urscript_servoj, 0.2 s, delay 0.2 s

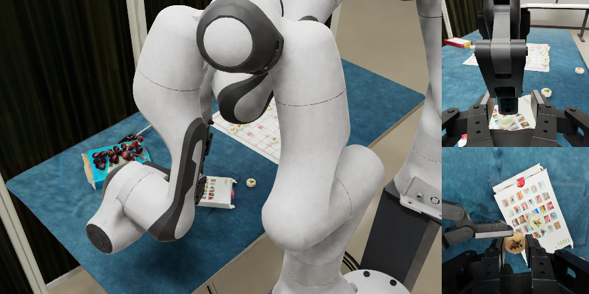R joints 29 24 24 -115 -14 136 0, 377 220 117, 0 -1 -100, 26 -97 0, 22. L joints -3 19 36 -148 -73 91 123, 367 239 115, 24 -93 -29, -97 -25 0, 42. Camera -299 793 954, 54 -53 -65, -70 -72 0
servoj([0.4992, 0.4161, 0.4139, -2.0031, -0.2388, 2.3677, 0.0043]) # right
rq_move(188) # right
servoj([-0.0501, 0.3344, 0.6292, -2.5822, -1.2660, 1.5935, 2.1401]) # left
rq_move(130) # left

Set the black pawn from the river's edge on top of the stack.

rq_move(255) # right
servoj([-0.0792, 0.3128, 0.6140, -2.6016, -1.3090, 1.6447, 2.1212]) # left
rq_move(129) # left
